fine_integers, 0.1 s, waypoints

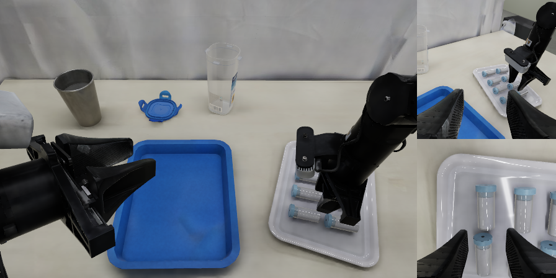R 284 -216 80, 1 12 -99, 98 -21 -2, 34. L 208 67 270, 63 -73 -27, -72 -68 14, 40. Camera 19 -16 506, 68 0 -73, 1 -100 1
28434,-21611,7988,-23748,-19088,-1293,3416,20844,6700,26960,19972,-7390,14068,3966

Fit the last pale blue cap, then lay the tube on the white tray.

done
